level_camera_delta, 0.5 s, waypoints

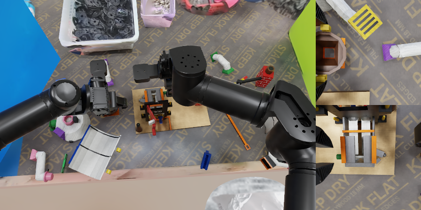R 43 763 420, -5 99 14, -13 -15 98, 26. L -179 825 372, -4 97 25, 99 0 14, 89. Camera 873, 0 91 42, 100 0 0

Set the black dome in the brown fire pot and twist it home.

R613442439502488479501 L591424556501500500459
